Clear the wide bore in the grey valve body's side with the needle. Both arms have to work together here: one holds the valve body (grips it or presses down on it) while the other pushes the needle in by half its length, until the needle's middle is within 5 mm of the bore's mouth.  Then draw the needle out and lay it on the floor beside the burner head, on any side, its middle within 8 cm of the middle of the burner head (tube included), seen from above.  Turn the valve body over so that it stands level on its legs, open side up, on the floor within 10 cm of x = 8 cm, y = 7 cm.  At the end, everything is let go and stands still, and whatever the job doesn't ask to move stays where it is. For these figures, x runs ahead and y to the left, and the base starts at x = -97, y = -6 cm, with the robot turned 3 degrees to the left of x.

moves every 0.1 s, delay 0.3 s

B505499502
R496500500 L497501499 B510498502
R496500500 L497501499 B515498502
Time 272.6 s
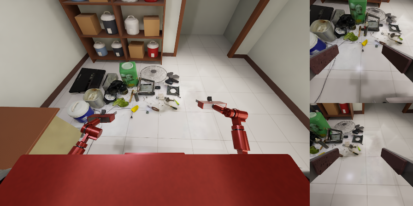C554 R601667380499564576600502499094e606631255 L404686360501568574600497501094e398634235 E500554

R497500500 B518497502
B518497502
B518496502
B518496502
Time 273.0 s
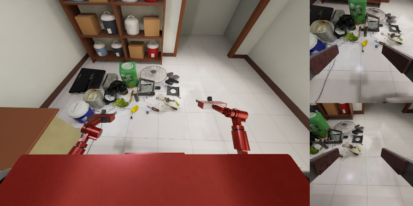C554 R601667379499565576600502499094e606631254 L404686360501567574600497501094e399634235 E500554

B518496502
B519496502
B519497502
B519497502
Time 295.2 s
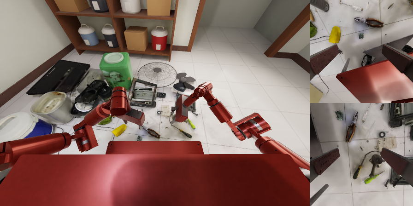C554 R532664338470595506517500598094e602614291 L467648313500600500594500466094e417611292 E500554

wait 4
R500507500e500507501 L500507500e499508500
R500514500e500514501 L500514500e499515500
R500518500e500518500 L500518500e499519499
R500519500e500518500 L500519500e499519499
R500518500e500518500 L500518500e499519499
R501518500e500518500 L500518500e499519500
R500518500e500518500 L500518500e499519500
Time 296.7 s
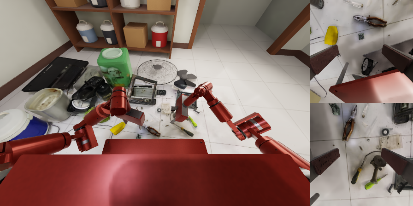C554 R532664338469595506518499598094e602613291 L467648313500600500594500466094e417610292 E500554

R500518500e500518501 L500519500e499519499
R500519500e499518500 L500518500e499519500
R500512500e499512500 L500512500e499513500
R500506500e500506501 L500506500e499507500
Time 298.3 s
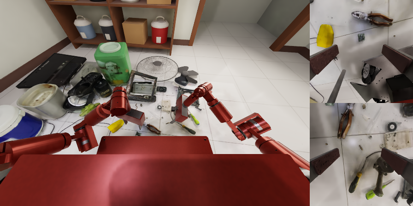C554 R532665338469595506518499598094e602613291 L467648313500600500594500466094e417610292 E500554

R500504500e500505501 L500504500e499505500
R500502500e500503501 L500503500e499504500
Re500502501 L500502500e499503500
Re500502501 Le499503501
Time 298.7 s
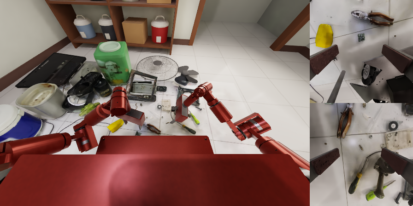C554 R532664338470595506518500598094e602613291 L467648313500600500594500466094e417610292 E500554

Re500502501 Le499503501
Re500502501 Le499503501
Re500502501 Le499503501
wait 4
R501506500500496498500 L500503500501498499493
R502510500500493496500 L501505499501495499493
R503518501501487493475 L502517499500494500478
R504524503501481490475 L502528499500494500480
R502514502501488494469e489497505 L500519499500496500490e496508493
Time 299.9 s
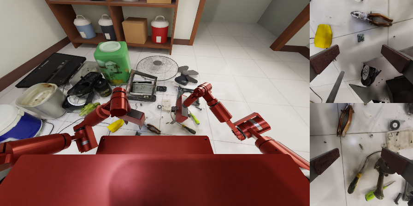C554 R533667338472596504513500599094e601612292 L467649313501600500595499469088e417611290 E500554

R503516502501487494477 L499527499500499500495e492509491
R505526502501480490491 L500544500
R505528502501479488477 L499549499
R505525503502480489477 L499545500
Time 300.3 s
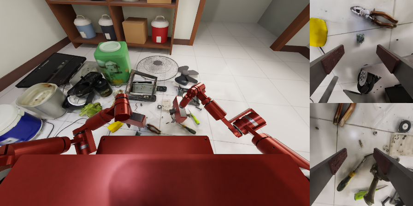C554 R534674339482598501489497599053e596610295 L469659313502600501597498474068e415615286 E500554

R503518503502485492486 L499532500
R502512502501490495493e484503496 L500521499e503509488
R501506501500495498500e489504495 L500510500e505507491
R499503498 L501503499
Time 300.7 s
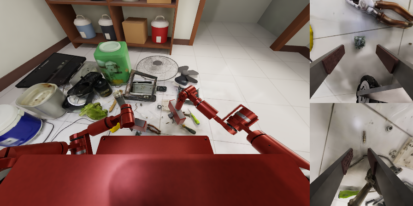C554 R536685339498600500461499592028e589608296 L468677312501600500597499474067e411619282 E500554

hold
hold
hold
R496501500 L495500500 B501495500
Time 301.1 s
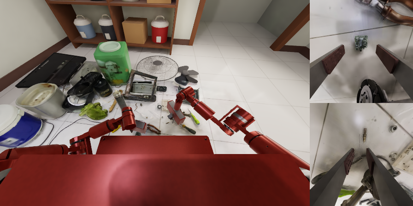C554 R536686340500600500457500590026e586608295 L467680312501600500597499474067e411621279 E500554

R491501500 L490501500 B501490500
R489500499 L489501499 B501486500
R489500500 L489501499 B502483500
R489501500 L489501500 B502482500
R488501500 L489501499 B502482500
R488500499 L489501499 B501482500
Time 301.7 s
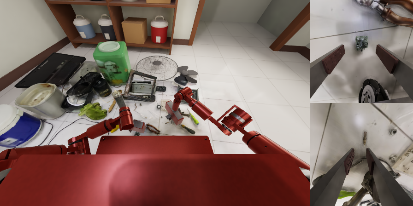C554 R532686339499600499457500590026e583607296 L464679313501600501597499474067e408621279 E500554

R489500499 L489501499 B501483500
R489501500 L489501500 B501483500
R489501500 L489501499 B502483500
R493500499 L493501499 B501487500
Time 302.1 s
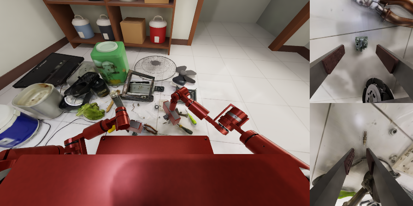C554 R528686339499600499457500590026e578606296 L460679313501600501597499474067e404622278 E500554

L498501500 B501492499
hold
hold
hold
